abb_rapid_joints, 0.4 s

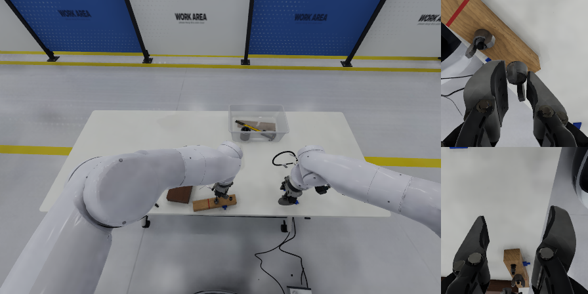R joints 13 -50 -33 -86 156 38 -45, 430 -224 89, 0 7 -100, -100 -2 -1, 53. L joints -20 -99 57 -63 -159 45 17, 447 12 84, 1 0 -100, 86 -51 0, 17. Camera 174 14 808, 56 2 -83, 3 -100 -1
T_ROB_R: MoveAbsJ [12.5,-50.2,-33.3,-86.3,156.4,37.7,-45.4], vmax, fine, tool0;
T_ROB_R: g_MoveTo 53.5;
T_ROB_L: MoveAbsJ [-19.6,-99.4,56.9,-62.5,-159.3,44.5,16.8], vmax, fine, tool0;
T_ROB_L: g_MoveTo 17.0;

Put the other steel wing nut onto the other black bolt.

T_ROB_R: g_MoveTo 54.0;
T_ROB_L: MoveAbsJ [-16.2,-100.2,53.0,-59.9,-159.0,45.7,20.9], vmax, fine, tool0;
T_ROB_L: g_MoveTo 0.0;
